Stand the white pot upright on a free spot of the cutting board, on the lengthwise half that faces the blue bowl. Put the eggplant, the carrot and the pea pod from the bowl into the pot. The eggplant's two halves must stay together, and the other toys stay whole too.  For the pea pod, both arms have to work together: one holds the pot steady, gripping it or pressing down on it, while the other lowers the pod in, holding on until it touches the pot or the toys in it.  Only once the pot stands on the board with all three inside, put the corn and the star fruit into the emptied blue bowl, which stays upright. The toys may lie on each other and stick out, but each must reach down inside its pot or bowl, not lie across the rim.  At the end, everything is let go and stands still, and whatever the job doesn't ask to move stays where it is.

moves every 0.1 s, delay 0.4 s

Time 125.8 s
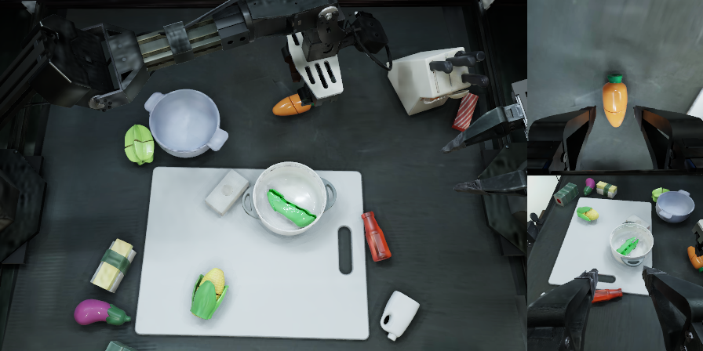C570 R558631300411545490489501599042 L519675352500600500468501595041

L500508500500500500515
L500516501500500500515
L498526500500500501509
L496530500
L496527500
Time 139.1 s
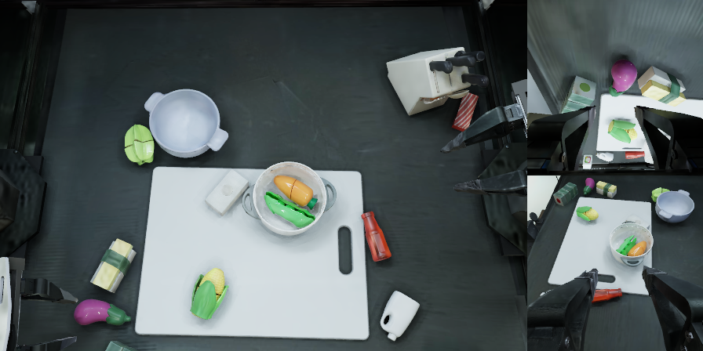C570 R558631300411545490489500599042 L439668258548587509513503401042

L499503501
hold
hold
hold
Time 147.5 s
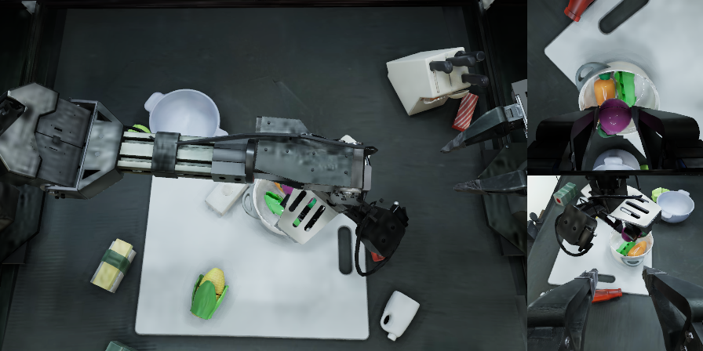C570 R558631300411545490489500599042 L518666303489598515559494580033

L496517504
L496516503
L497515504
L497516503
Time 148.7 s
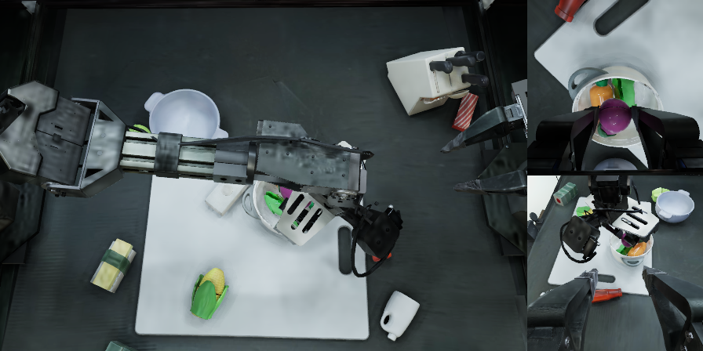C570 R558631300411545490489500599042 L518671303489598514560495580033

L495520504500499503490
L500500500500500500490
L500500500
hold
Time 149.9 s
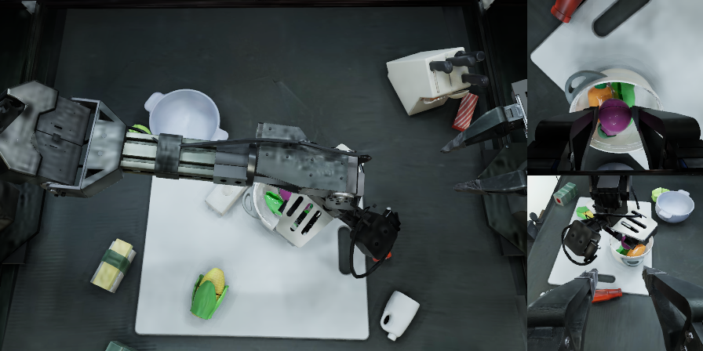C570 R558631300411545490489500599042 L518673303489598514560495580042

L497488497499503500500
L495475494499507500500
L476473483497522499500
L458478472496534498500
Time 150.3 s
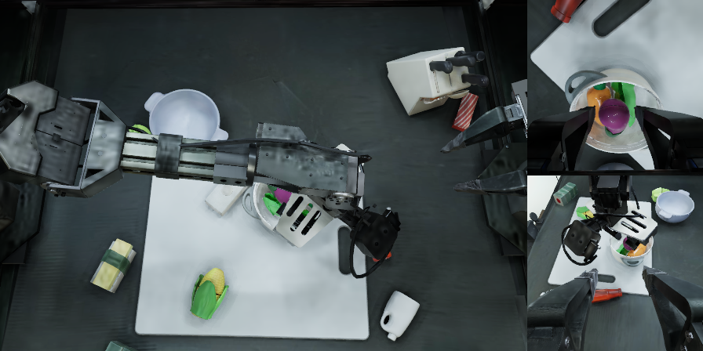C570 R558631300411545490489500599042 L518673303489598514560495580042

L449488462494543498500
L447498459494547499500
L449506459494548501500
L451510460494547502500
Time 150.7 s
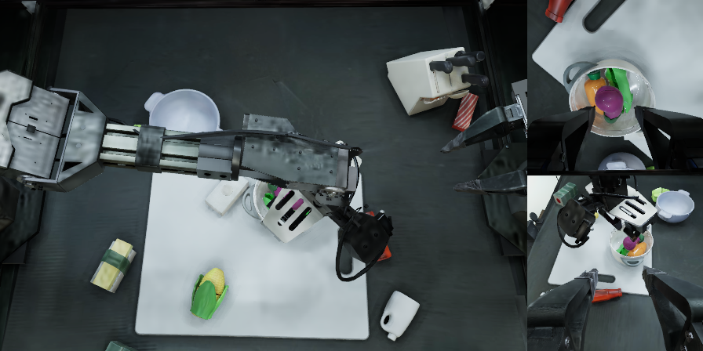C570 R558631300411545490489500599042 L511665300494599513576496565042

L454514457494544504500
L456517455495540504500
L466523463497529504500
L475528474498519504500
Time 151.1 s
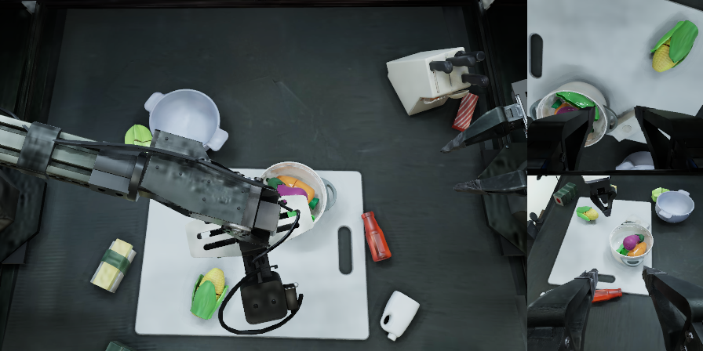C570 R558631300411545490489500599042 L496663285502600507599497511042

L485523488499509504500
L492516497500504503500
L494512499501501503500
L494511500501501503500
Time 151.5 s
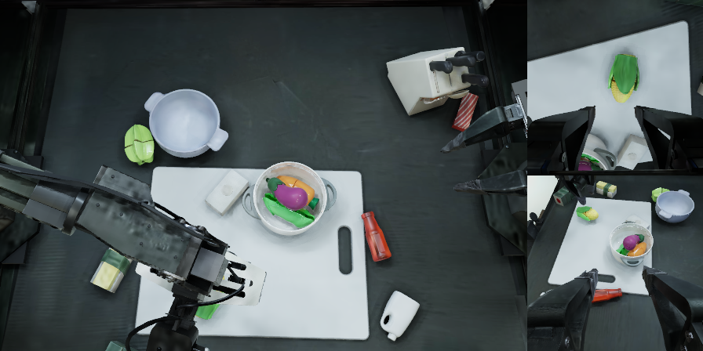C570 R558631300411545490489500599042 L486666272502600501596498473042

L494511501501501503500
L494511501501500503500
L495509500501500503500
L496508500
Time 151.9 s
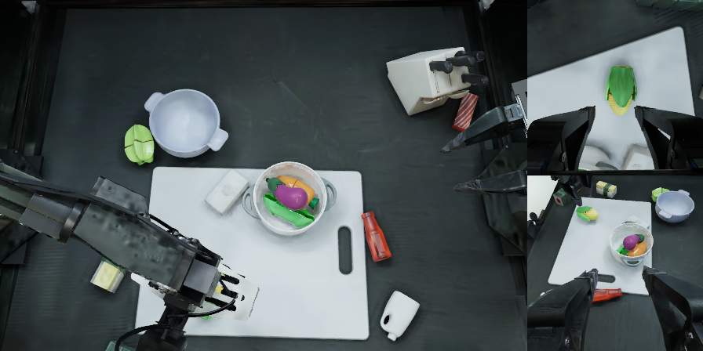C570 R558631300411545490489500599042 L485668270502600500595498468042

L498505500
L499503500
hold
hold
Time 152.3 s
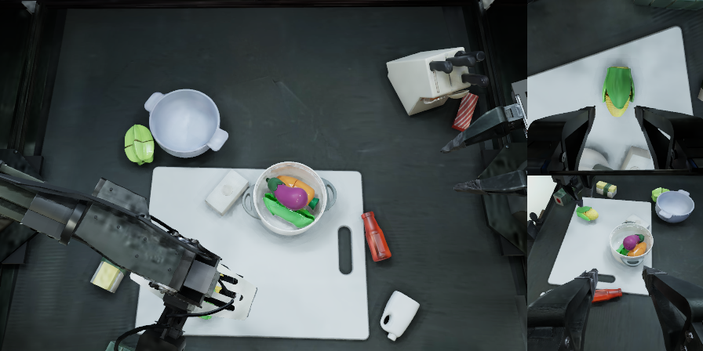C570 R558631300411545490489500599042 L484670270501600500595499468042

hold
hold
L500510499500500500519
L501519500500499500519
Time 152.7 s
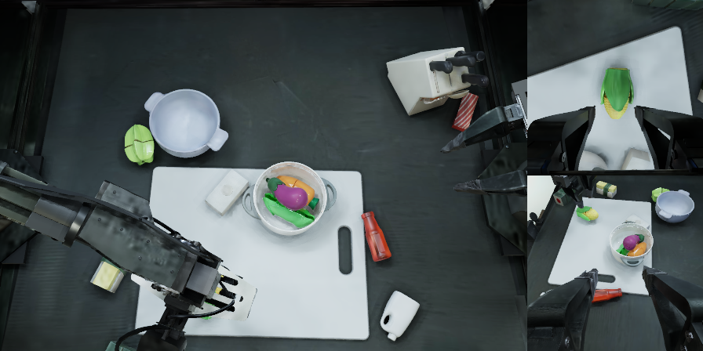C570 R558631300411545490489500599042 L484671270500600501595500468042

L502527499500498500511
L502530499500497500500
L501525499
L501520500
L500511500
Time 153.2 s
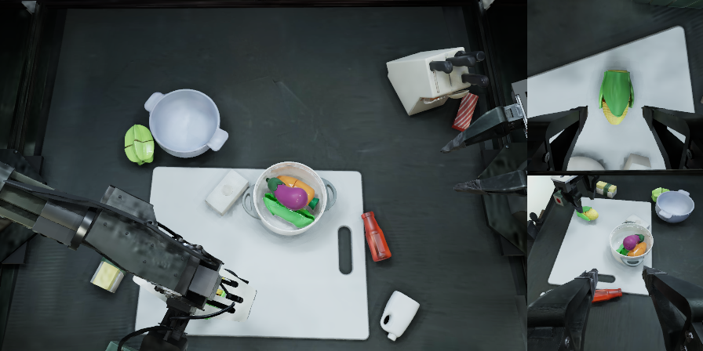C570 R558631300411545490489500599042 L484676270499600501595501469060

L500506500
hold
hold
hold
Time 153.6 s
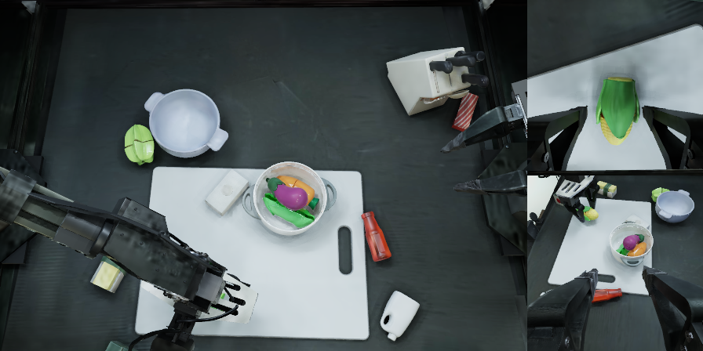C570 R558631300411545490489500599042 L484684269499600501595501470060

hold
L500500501500499500460
L500500500500500500460
L501500501500500500460
L500500500500500500460
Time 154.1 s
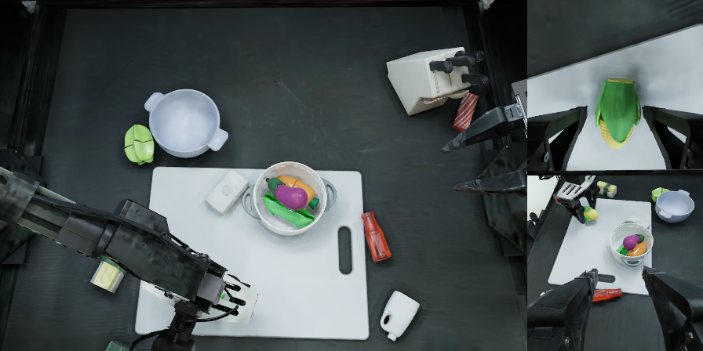C570 R558631300411545490489500599042 L484684269499600501596501470060

L500500500500500500460
L500500500500500500460
L500487503500498499490
L500475506499497499490
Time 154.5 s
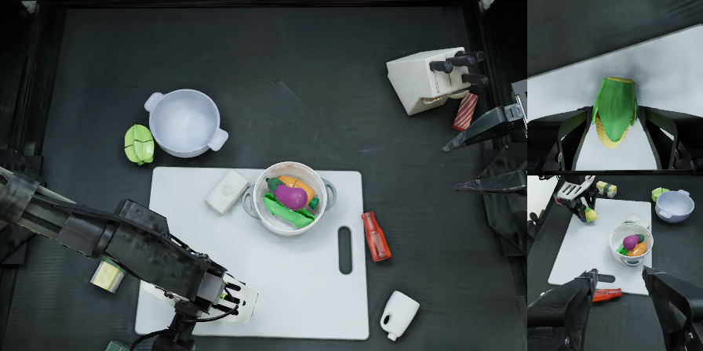C570 R558631300411545490489500599042 L484684269499600501596501471046

L499467527498491497490
L500464547497486494490
L499470564497479492490
L498476569497475491490
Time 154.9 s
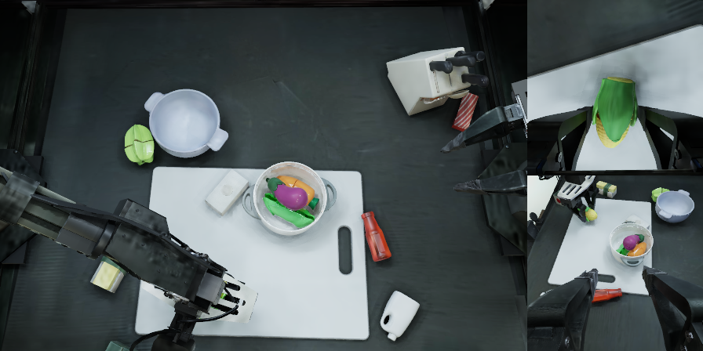C570 R558631300411545490489500599042 L483683270498600501596502472046

L496480568498473490490
L496483568499473489490
L496485568500473489490
L496486569500472489490
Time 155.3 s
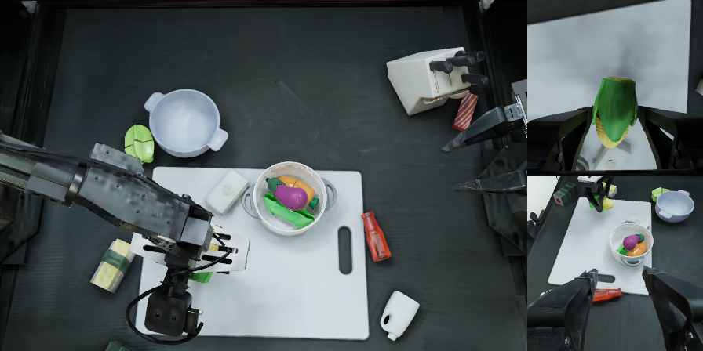C570 R558631300411545490489500599042 L481673288505600498600495492046

L495488569501473489490
L495490570502474490490
L495492566502478491490
L495495563502481492490
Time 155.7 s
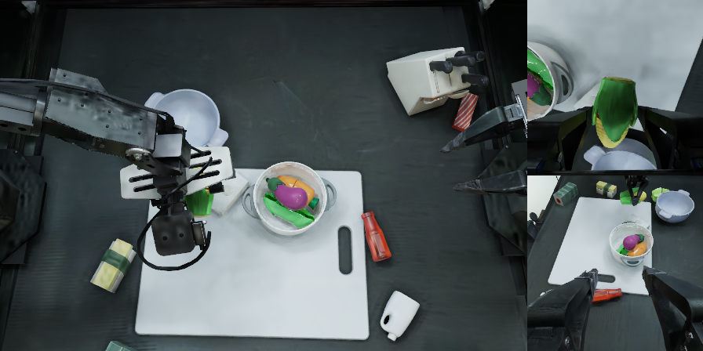C570 R558631300411545490489500599042 L478669311517599501595483526046

L496503549502487495490
L498509535502491496490
L499509518501496498490
L500505508
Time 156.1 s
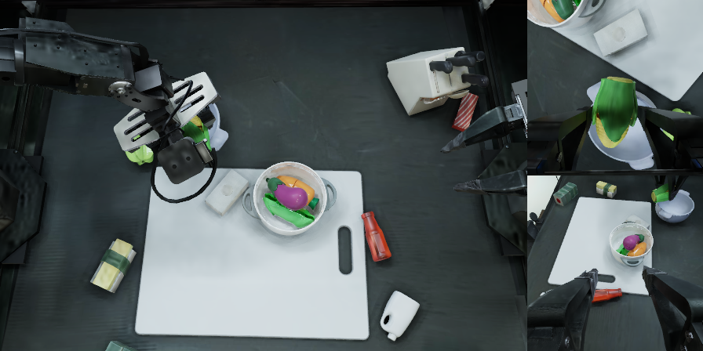C570 R558631300411545490489500599042 L475667334525596509582473550046

L500502503
L499501503
L499501503
L500501503
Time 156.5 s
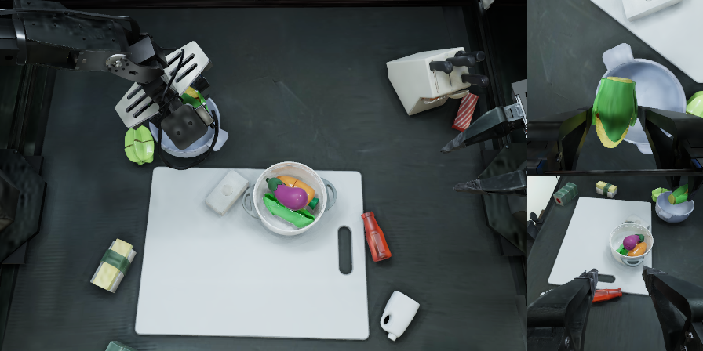C570 R558631300411545490489500599042 L475668342528595513577470556046

L500501502
hold
hold
hold
L500510501
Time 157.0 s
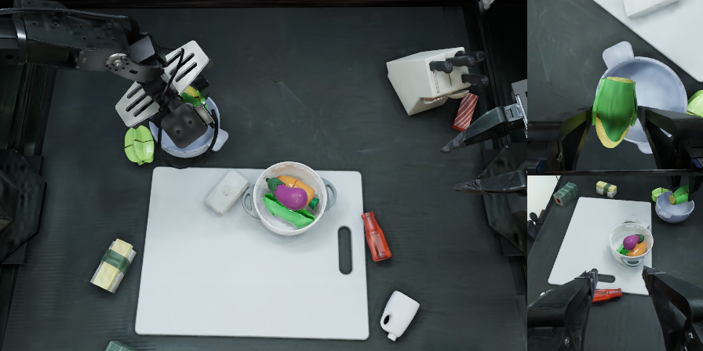C570 R558631300411545490489500599042 L475669343528595513577470556046

L500521501
L499528501501500501490
L499530500
L499528499
L499526499
L500516498
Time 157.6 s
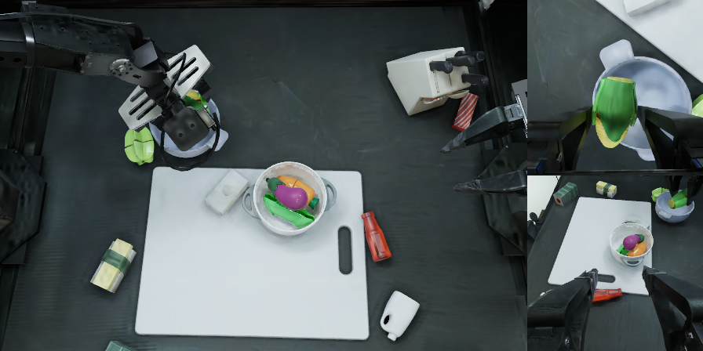C570 R558631300411545490489500599042 L475673343528595513577470556046

L499508498
L499502498
L499501498
L500500498
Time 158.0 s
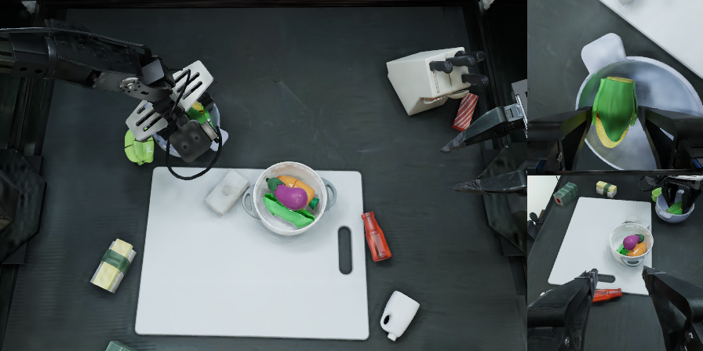C570 R558631300411545490489500599042 L475683344528595514578470555046

L500500498
hold
L499500499500500501514
L499500499500500501510
L500500499500500500508
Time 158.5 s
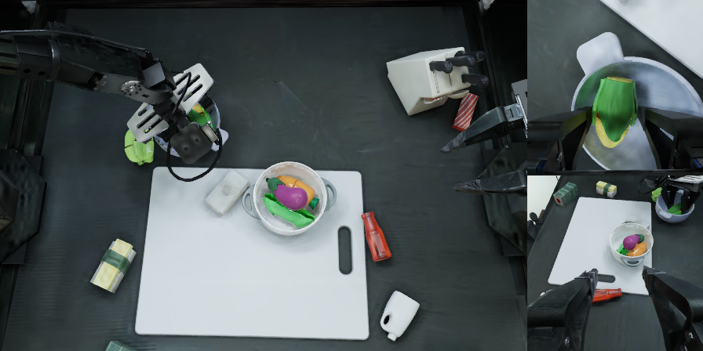C570 R558631300411545490489500599042 L475684344528595514577470556046

hold
hold
hold
L496485497
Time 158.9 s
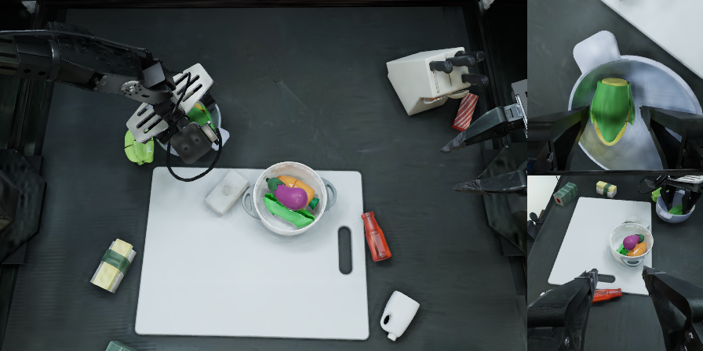C570 R558631300411545490489500599042 L474684344527595514577470556055

L491470495
L482448491504507503500
L476435487508514507500
L463449474516525511500
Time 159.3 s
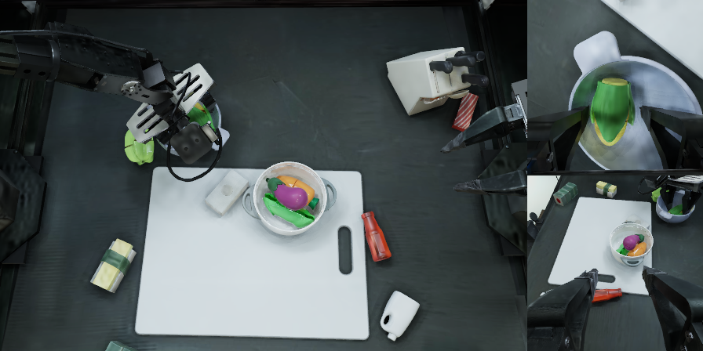C570 R558631300411545490489500599042 L474683343527595514577470556055

L454467464523534514500
L450497459526536513500
L451516461526533511500
L466526478519523506500
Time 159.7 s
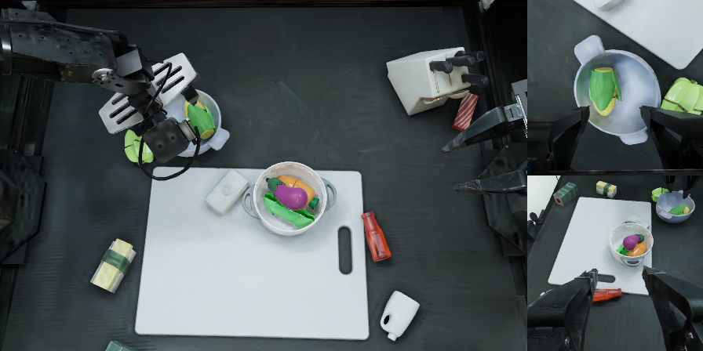C570 R558631300411545490489500599042 L467668339522596517585473546055

L480529491513516504500
L490519502507507502500
L496510502504503502500
L498504501
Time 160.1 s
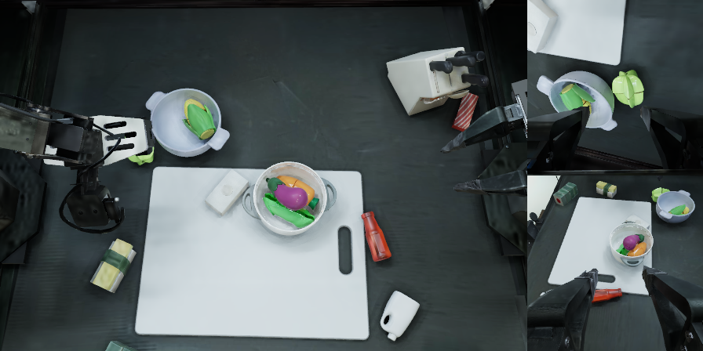C570 R558631300411545490489500599042 L450667322519591537598480497055

L499503501
L499502502
L498502502
L499501501
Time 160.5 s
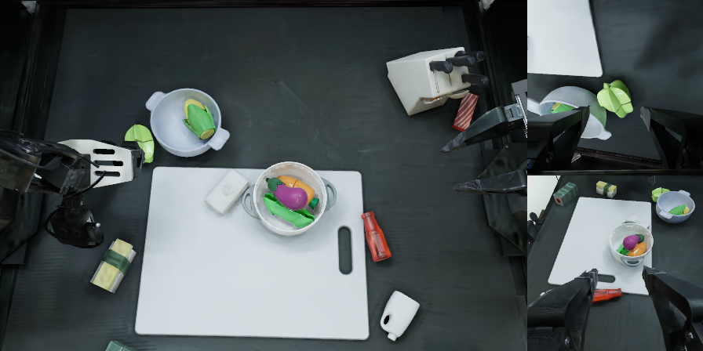C570 R558631300411545490489500599042 L448671322521589541598481491055

hold
hold
hold
hold
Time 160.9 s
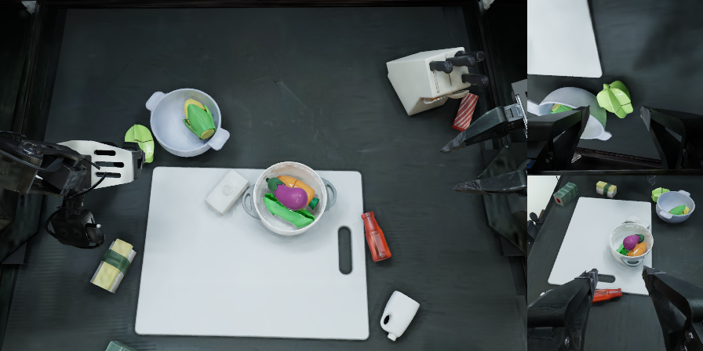C570 R558631300411545490489500599042 L448672322520589541598482491055

L502509505500500500506
L505517510500499500506
L506524513
L506526515
L505523512500498500500
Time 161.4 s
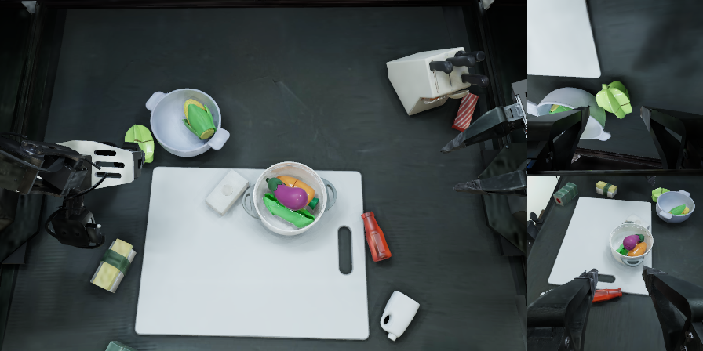C570 R558631300411545490489500599042 L448673323520589542598483490057

L504520510
L502511506
L500505503
L499502502
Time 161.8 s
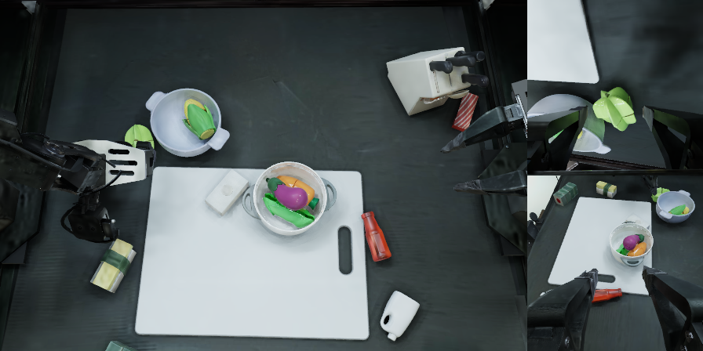C570 R558631300411545490489500599042 L450681327519589542598483492060

L498501501
L498500501
L498500501
hold
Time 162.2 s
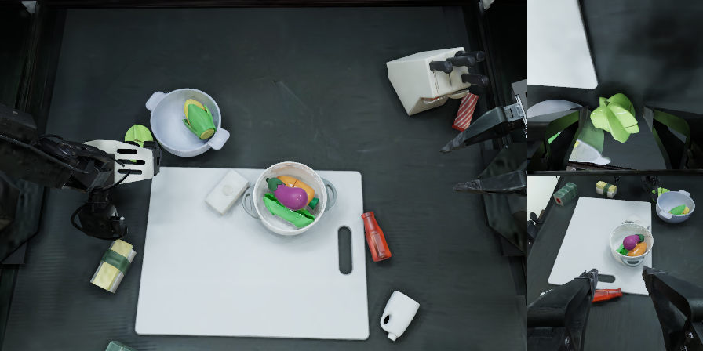C570 R558631300411545490489500599042 L451684328519589542598483492060

hold
hold
hold
hold
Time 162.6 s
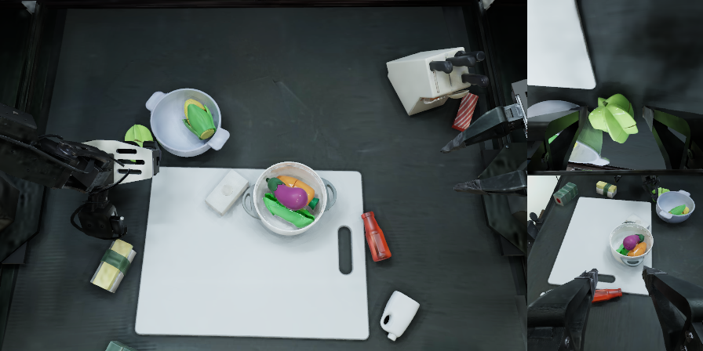C570 R558631300411545490489500599042 L451684329518589542598484492060

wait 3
L501500500500501500460
L501500500500500500460
L500500500500500500460
L499500500500500500460
L500500500500500500460
L500500500500500500460
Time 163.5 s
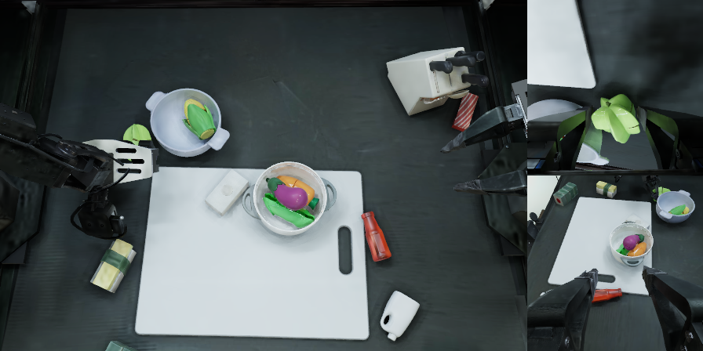C570 R558631300411545490489500599042 L451684329519589542598483493046

L498486497
L497472494
L498452490497495502490
L501438486494490504490
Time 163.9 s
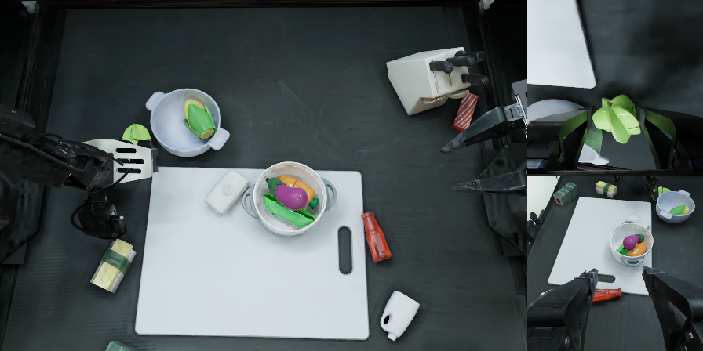C570 R558631300411545490489500599042 L451684329519589542598483493045

L520443495488479508490
L538453505482471511490
L550477518480468512490
L553496525480469511490
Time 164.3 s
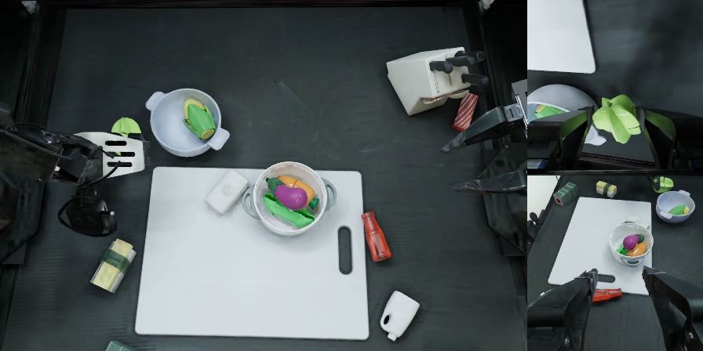C570 R558631300411545490489500599042 L448671327513590541599487499045

L542512519485479506490
L530519512490487503490
L518512505495495501490
L512503500
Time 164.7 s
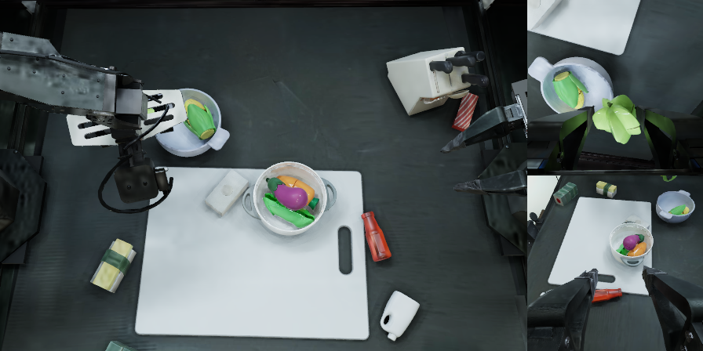C570 R558631300411545490489500599042 L459661331490597524595502531045

L507497500
L506496501
L506495501
L505495500
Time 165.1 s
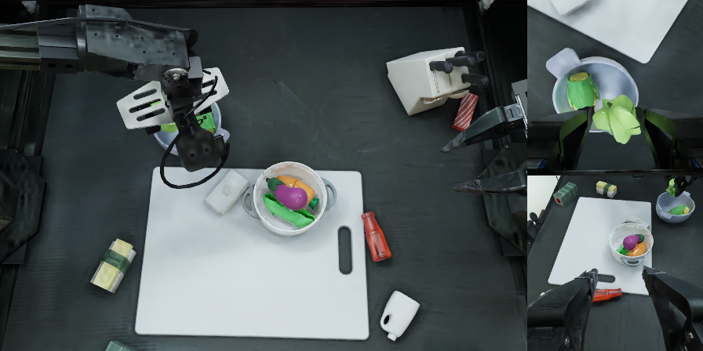C570 R558631300411545490489500599042 L467667335482598510588512546045

L504497500
L503498501
hold
hold
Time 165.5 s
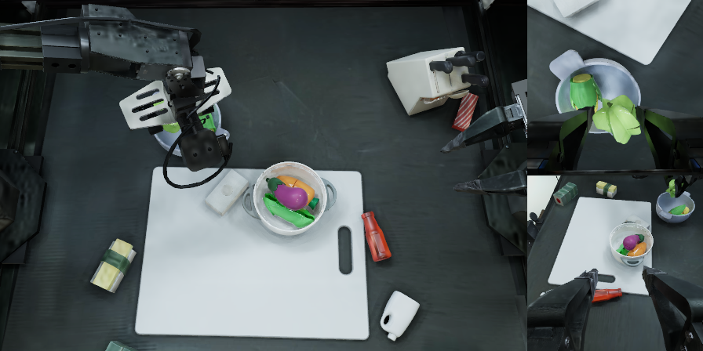C570 R558631300411545490489500599042 L468667335482598510588511546045

hold
hold
hold
L500502499
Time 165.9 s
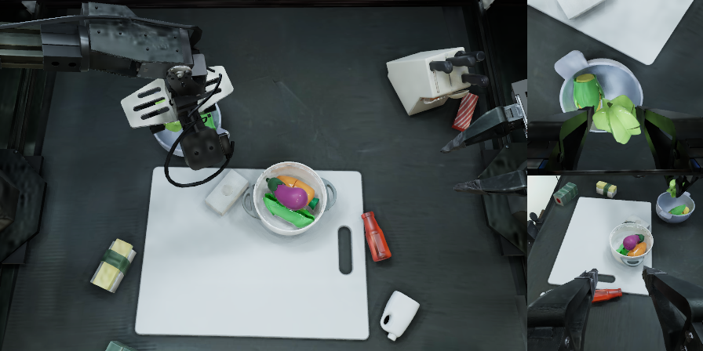C570 R558631300411545490489500599042 L469667336483598510588511545045

L500504499
L499507499
L497510498
L496510498
L495511498500500503490
L494511498499499503490
L495510497
L495510498
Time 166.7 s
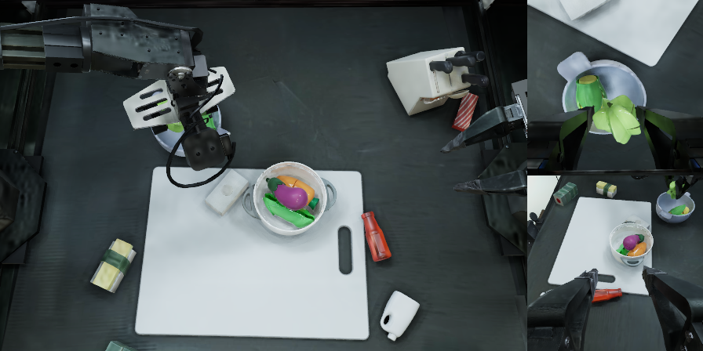C570 R558631300411545490489500599042 L470668336484598510589509545045

L495512497
L494510498
L494510498
L494511498
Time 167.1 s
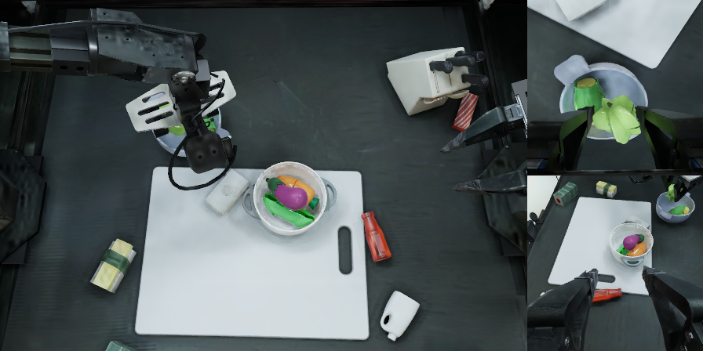C570 R558631300411545490489500599042 L470670336483598510589511545045

L495509498
L495510498
L495511498
L495509498
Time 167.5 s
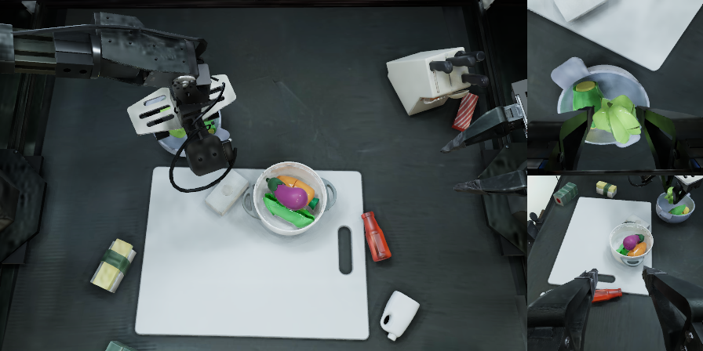C570 R558631300411545490489500599042 L470673335483598509589511545045

L494510499
L494511498
L495509498
L495509499
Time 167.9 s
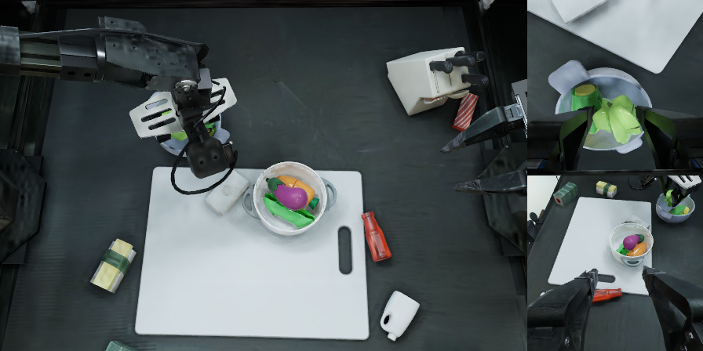C570 R558631300411545490489500599042 L470675335483598509589511545045

L494511499
L494510499
L500500500500500500490
L500500500
